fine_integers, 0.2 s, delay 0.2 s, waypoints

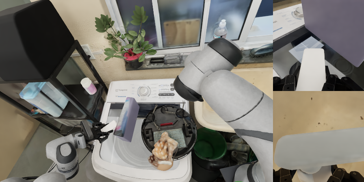R 483 -543 79, 10 -62 -78, -99 -15 -1, 69. L 428 284 193, 37 -79 -49, -92 -37 -11, 49. Camera -18 -19 998, 65 8 -76, -16 -96 -23
48325,-54263,7938,19795,-17028,7093,6939,42828,28410,19336,19109,-13872,12048,4942

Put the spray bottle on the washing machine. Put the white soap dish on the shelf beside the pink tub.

47963,-54000,11538,19777,-17098,6998,2933,42531,29068,22336,18998,-13845,12074,869
